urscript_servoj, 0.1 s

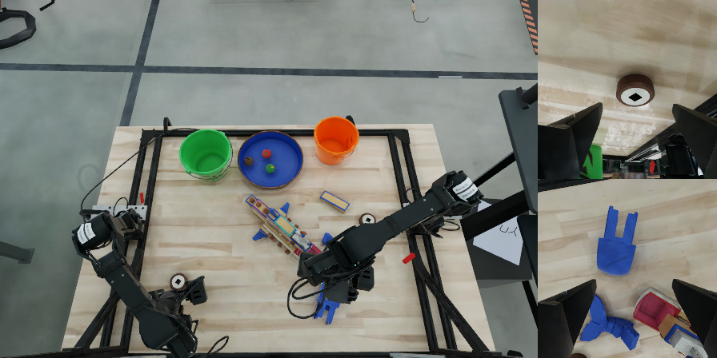R joints 27 102 83 -61 -8 -52, -178 -139 135, -19 10 -98, 20 98 6, 79. L joints -55 114 76 -79 -10 18, -184 293 57, 48 12 -87, -24 97 0, 71. Camera -297 9 1021, 43 1 -90, -1 -100 -2
servoj([0.4673, 1.7775, 1.4420, -1.0671, -0.1360, -0.9103]) # right
rq_move(3) # right
servoj([-0.9540, 1.9973, 1.3181, -1.3767, -0.1780, 0.3126]) # left
rq_move(27) # left

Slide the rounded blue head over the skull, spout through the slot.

servoj([0.5033, 1.7432, 1.3901, -1.0244, -0.1575, -0.7428]) # right
rq_move(0) # right
rq_move(25) # left
